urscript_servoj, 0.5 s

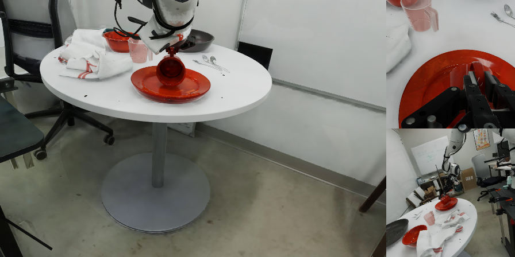R joints -21 42 -14 -106 87 121 39, 624 -214 132, 59 55 -59, 69 -72 1, 13. Camera 27 -766 361, 69 50 -53, 64 -76 10
servoj([-0.3622, 0.7407, -0.2370, -1.8560, 1.5101, 2.1093, 0.6835])
rq_move(218)

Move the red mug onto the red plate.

servoj([-0.3819, 0.7807, -0.2302, -1.8109, 1.5069, 2.0701, 0.6910])
rq_move(255)
